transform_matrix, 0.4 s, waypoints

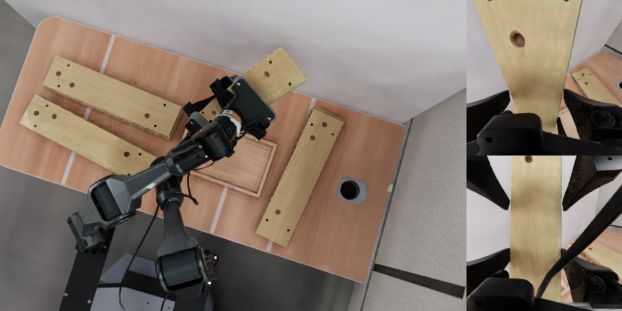R 396 -94 216, 89 -38 -26, -44 -86 -26, 91. L 430 -134 290, 67 -12 -73, -43 -87 -25, 99. Camera 137 -197 1521, 12 4 -99, 33 -94 0
right matrix: 0.126 -0.441 0.889 0.396 -0.351 -0.858 -0.375 -0.094 0.928 -0.265 -0.263 0.216; gripper: 0.091
left matrix: 0.602 -0.430 0.673 0.430 -0.484 -0.867 -0.121 -0.134 0.635 -0.253 -0.730 0.290; gripper: 0.099

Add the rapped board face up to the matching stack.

right matrix: 0.124 -0.442 0.888 0.396 -0.351 -0.857 -0.378 -0.094 0.928 -0.266 -0.261 0.216; gripper: 0.051
left matrix: 0.587 -0.432 0.685 0.433 -0.480 -0.867 -0.135 -0.137 0.652 -0.249 -0.716 0.294; gripper: 0.100
